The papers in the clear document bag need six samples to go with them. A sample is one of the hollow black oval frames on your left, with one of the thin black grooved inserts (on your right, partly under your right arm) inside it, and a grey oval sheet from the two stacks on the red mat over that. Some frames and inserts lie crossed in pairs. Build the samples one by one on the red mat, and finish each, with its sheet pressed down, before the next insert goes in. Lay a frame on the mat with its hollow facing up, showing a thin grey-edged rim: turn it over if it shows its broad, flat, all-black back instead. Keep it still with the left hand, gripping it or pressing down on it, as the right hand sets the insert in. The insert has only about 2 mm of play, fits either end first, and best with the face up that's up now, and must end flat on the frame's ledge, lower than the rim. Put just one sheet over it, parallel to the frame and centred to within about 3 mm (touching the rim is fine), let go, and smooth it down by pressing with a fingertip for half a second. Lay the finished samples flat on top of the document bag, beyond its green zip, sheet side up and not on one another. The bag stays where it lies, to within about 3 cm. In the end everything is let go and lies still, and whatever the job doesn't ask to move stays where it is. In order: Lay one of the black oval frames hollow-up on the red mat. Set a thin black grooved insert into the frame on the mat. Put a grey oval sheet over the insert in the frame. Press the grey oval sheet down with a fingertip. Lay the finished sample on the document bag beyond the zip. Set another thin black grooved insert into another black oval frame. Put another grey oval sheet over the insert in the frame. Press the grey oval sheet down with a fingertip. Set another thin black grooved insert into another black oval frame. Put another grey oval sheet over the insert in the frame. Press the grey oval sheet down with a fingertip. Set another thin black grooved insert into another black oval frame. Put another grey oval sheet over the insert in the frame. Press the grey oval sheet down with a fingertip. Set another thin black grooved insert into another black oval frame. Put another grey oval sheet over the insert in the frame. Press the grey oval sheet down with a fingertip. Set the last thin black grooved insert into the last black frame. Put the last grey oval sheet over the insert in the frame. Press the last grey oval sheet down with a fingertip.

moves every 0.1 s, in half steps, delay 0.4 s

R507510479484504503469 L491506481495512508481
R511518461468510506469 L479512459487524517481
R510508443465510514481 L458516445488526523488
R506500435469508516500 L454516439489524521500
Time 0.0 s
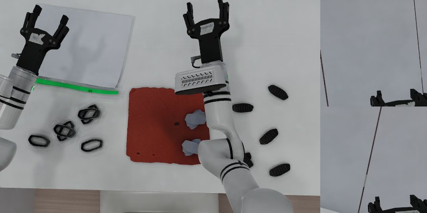C581 R503674327488506599596474513062e527626215 L416667322535506593593508464062e379633201

R505496452481506511500 L467514454491518515500
R505496452485506509500 L469512456493516515500
R514504439478506506500 L468514444493518515500
R519504432476508506500 L460518437491518515500
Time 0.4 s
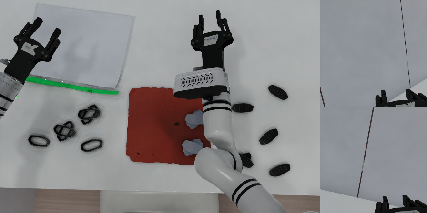C581 R507679318495527596597478511032e540625208 L412670314549517586585513449044e366627198

R509496461488504503500 L473512462495510508500
R507498459488504505500 L475510462495512508500
R516506441478506504500 L472516446493518511500
R519506430476506504500 L458520437491518515500
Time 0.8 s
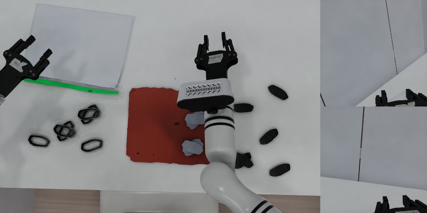C581 R510680306498542591598485509032e548622201 L406673303557527578576517438044e355620196

R507498461488504503500 L471514462493510511500
R509502459486504503500 L473514462495512510500
R516506441478506504500 L472516446493518511500
R521502432476508504500 L462520439489518515500
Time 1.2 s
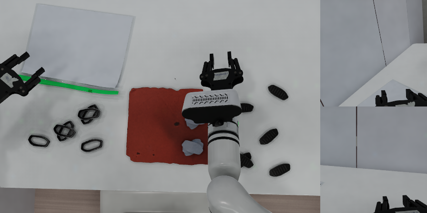C581 R513681295501554584599488506032e554618199 L401675293563535569568519429044e349613195

R511498459488504503500 L476510466495510508500
R509498461488504503500 L477510463495512508500
R516506441478506504500 L470518448493516511500
R521504432476508504500 L462522439491518515500
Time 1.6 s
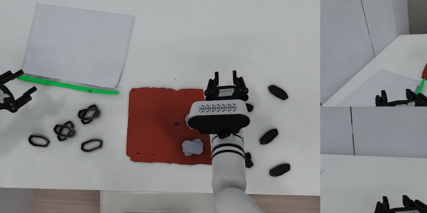C581 R515682284503565576600492503032e558614198 L396679283567543560558519421044e345608194

R514496465488504503500 L475512464495510508500
R511498463486504503500 L480510469495512508500
R518504443480506503500 L477516457491518513500
R521502434478506504500 L468518450491520515500
